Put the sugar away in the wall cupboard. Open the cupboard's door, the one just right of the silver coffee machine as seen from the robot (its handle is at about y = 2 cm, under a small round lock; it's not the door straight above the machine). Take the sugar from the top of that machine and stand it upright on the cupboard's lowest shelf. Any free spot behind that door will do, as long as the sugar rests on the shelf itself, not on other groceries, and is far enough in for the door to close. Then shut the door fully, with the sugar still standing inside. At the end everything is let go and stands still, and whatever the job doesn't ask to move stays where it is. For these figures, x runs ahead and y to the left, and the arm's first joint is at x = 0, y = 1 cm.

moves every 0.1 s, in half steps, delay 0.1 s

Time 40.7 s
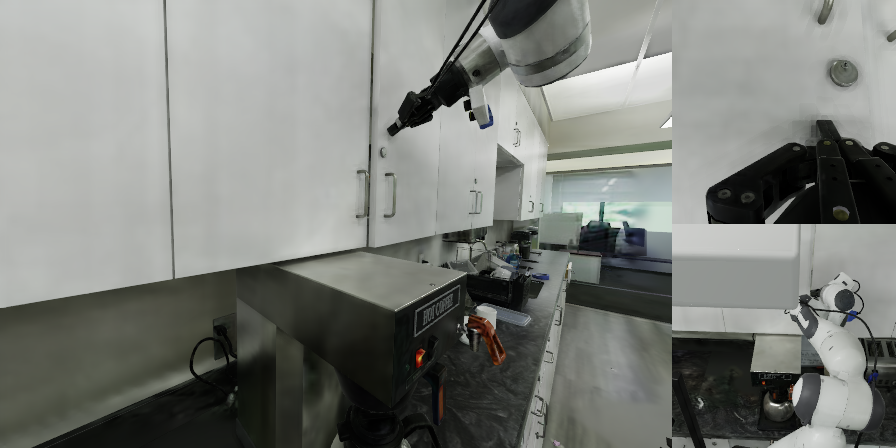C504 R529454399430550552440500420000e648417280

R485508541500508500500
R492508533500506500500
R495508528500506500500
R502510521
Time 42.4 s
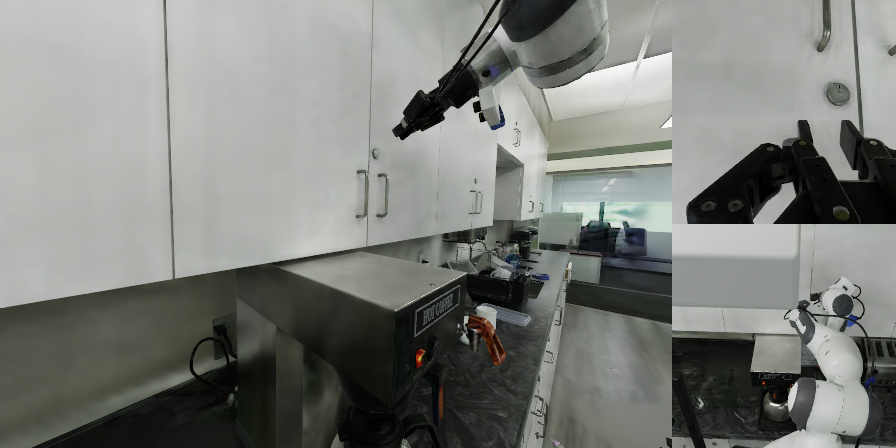C504 R536457395433550554437500422033e650417274

R568534433500500500540
R553530448500500500540
R537526464500502500534
R526522477501502498526
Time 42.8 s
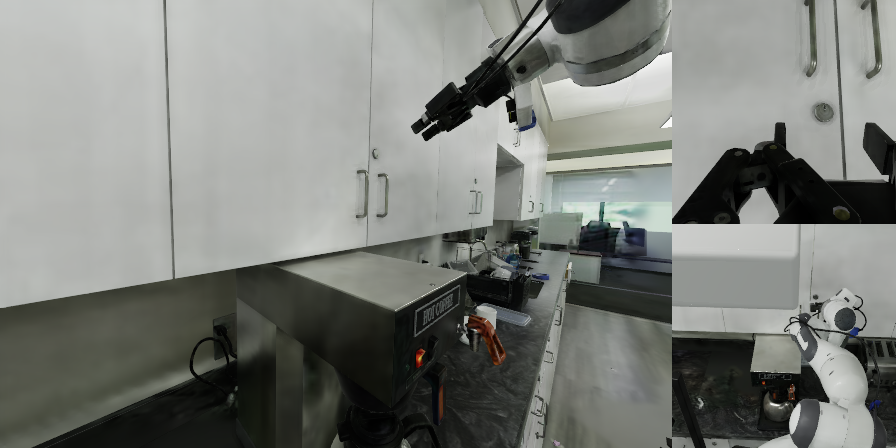C504 R544459386432549554438499422071e660421267

R519518487501502498517
R517516493501502498509
R516516497
R516516497
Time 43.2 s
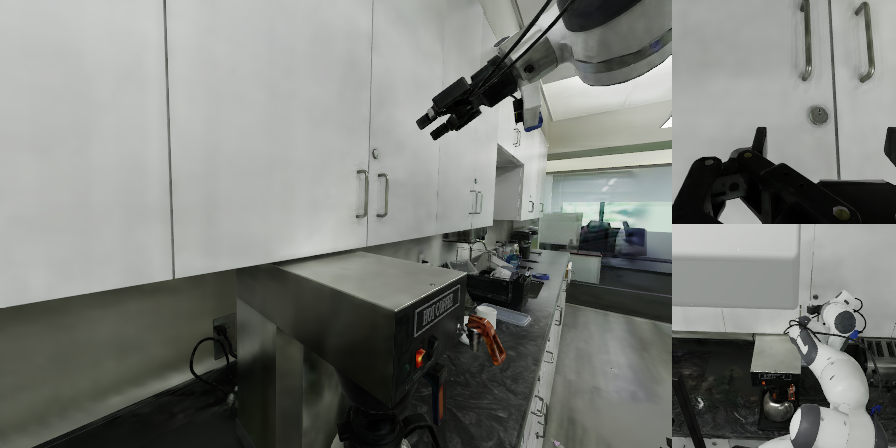C504 R545460385432549554438500421088e661421265

R514514496
R511508497
R505504497
hold
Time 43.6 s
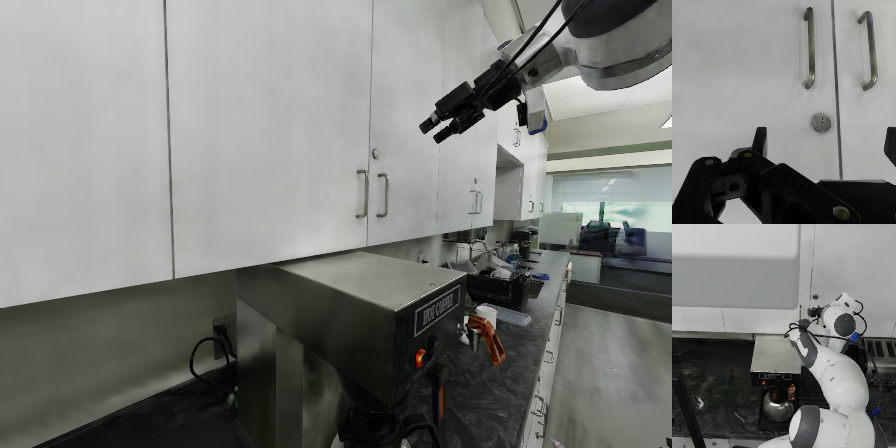C504 R546462385432550554437500422088e662422264

hold
hold
hold
hold
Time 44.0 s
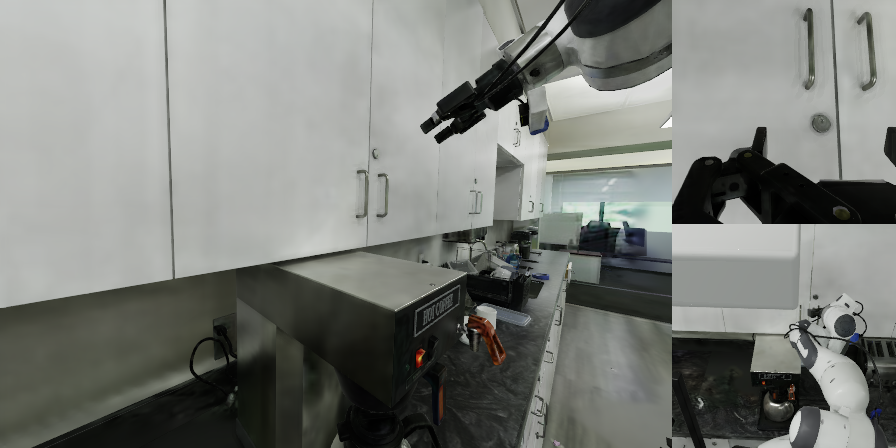C504 R546462385432550554437500422088e662422264

hold
hold
hold
hold
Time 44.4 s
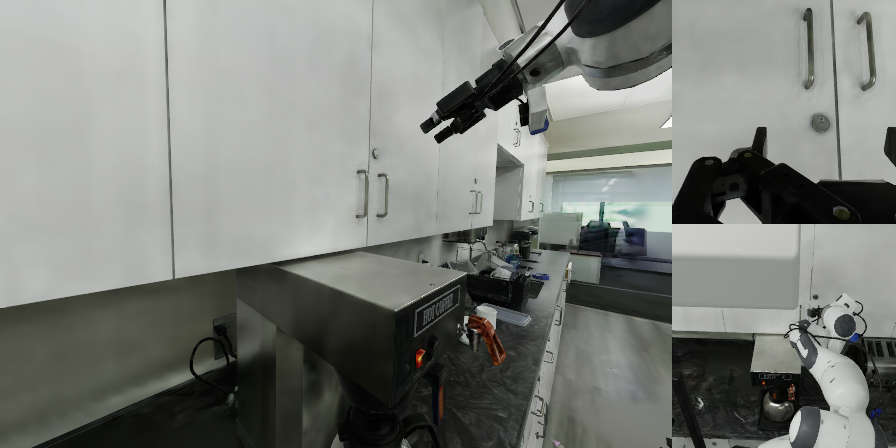C504 R546462385432550554437500422088e662422264

hold
hold
hold
hold
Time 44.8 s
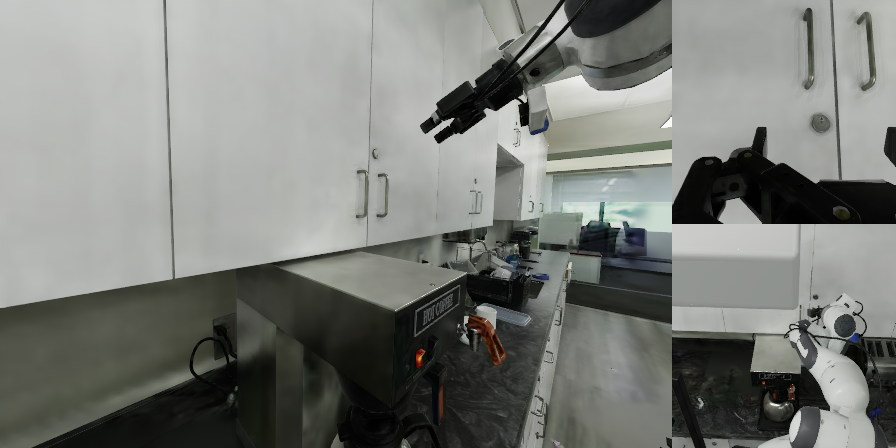C504 R546462385432550554437500422088e662422264

hold
hold
hold
hold
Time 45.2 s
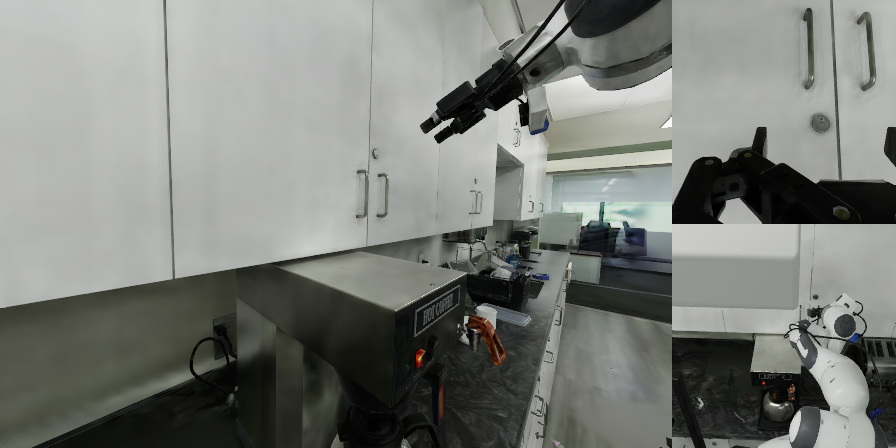C504 R546462385432550554437500422088e662422264

done
